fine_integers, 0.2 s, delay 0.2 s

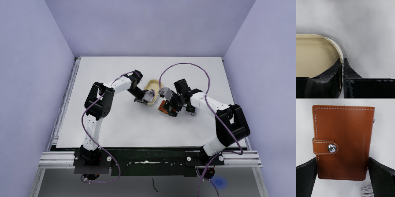R 285 -140 57, 21 45 -87, 89 -45 -1, 74. L 344 14 23, -25 -67 -70, -88 46 -12, 3. Camera -164 13 953, 50 -1 -86, 0 -100 1
28503,-13975,5741,-23742,-14611,-6266,7382,34355,1384,2268,12200,-21216,6532,275

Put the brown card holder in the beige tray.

38633,-10981,11448,-21956,-13120,-9534,3312,34156,1556,2017,12297,-21146,6221,0
